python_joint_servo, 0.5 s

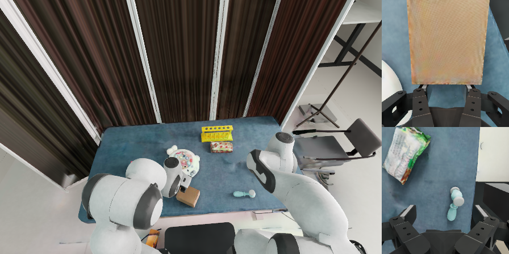R joints -13 -28 -5 -158 -3 130 28, 345 -360 219, 0 0 -100, -100 -2 0, 85. L joints -23 5 2 -158 -1 163 52, 360 108 46, -1 0 -100, -89 46 1, 45. Camera -84 22 1152, 64 -1 -76, -6 -100 -3
right.servo_j([-0.231, -0.492, -0.083, -2.752, -0.048, 2.264, 0.495])
right.gripper.move(0.085)
left.servo_j([-0.407, 0.088, 0.032, -2.758, -0.019, 2.840, 0.903])
left.gripper.move(0.045)

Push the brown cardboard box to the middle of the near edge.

left.servo_j([-0.438, 0.080, 0.010, -2.764, -0.007, 2.840, 0.836])
